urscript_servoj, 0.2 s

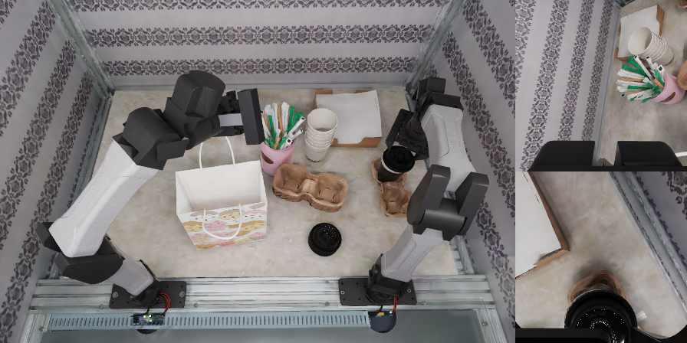R joints -15 102 91 -60 5 14, 351 -405 140, 29 -16 -94, -49 -87 0, 65. L joints -48 89 119 -64 -15 54, 308 85 402, 74 -41 -54, -64 -15 -76, 0. Camera -164 2 955, 50 1 -87, -1 -100 -1
servoj([-0.2572, 1.7822, 1.5860, -1.0496, 0.0818, 0.2372]) # right
rq_move(29) # right
servoj([-0.8324, 1.5477, 2.0691, -1.1127, -0.2661, 0.9373]) # left
rq_move(255) # left

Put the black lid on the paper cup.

servoj([-0.2572, 1.7823, 1.5860, -1.0496, 0.0810, 0.2364]) # right
rq_move(0) # right
